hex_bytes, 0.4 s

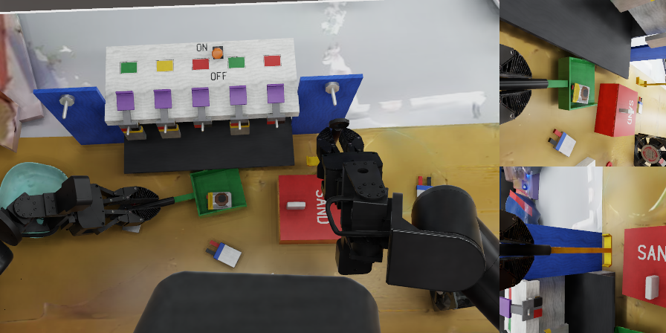R 138 860 293, -3 71 70, -100 0 -5, 14. L -188 1054 223, 80 57 19, 23 0 -97, 14. Camera 1104, 0 96 27, 100 0 0

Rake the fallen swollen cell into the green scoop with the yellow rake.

7D48048EF7F9822801FFF85D88F7977FE82481CFFF
